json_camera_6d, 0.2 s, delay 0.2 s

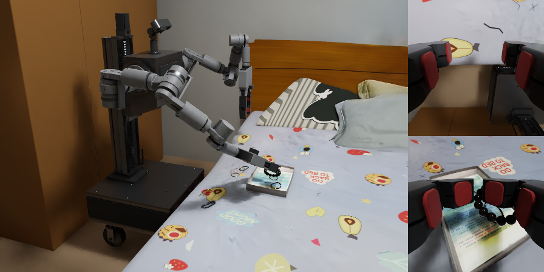R 326 151 1771, 65 28 71, 66 26 -71, 2. L 258 -138 2242, 3 95 31, -36 29 -89, 106. Base. Camera 1391, 0 -94 -34
{"right": {"position": [0.326, 0.151, 1.771], "rotation": [0.383, -0.924, 0.015, 0.659, 0.262, -0.705], "gripper": 0.002}, "left": {"position": [0.258, -0.138, 2.242], "rotation": [0.933, 0.087, -0.348, -0.358, 0.294, -0.886], "gripper": 0.106}, "base": [0.000, 0.000, 0.000]}

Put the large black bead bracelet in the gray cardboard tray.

{"right": {"position": [0.336, 0.200, 1.794], "rotation": [0.385, -0.923, 0.018, 0.660, 0.262, -0.705], "gripper": 0.000}, "left": {"position": [0.258, -0.138, 2.242], "rotation": [0.933, 0.087, -0.349, -0.358, 0.294, -0.886], "gripper": 0.106}, "base": [0.000, 0.000, 0.003]}
